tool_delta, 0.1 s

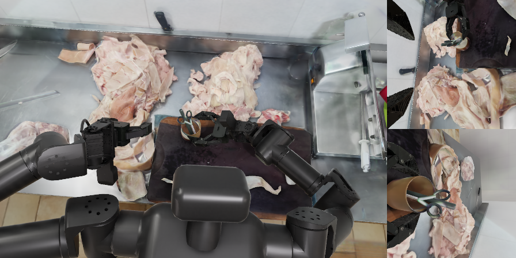R -7 1153 447, -88 41 24, 27 1 96, 75. L -176 922 383, 23 77 60, -97 16 17, 95. Camera 1250, 1 93 36, 100 -1 0

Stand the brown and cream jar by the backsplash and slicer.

R527510468499501499488 L500500500500500500499
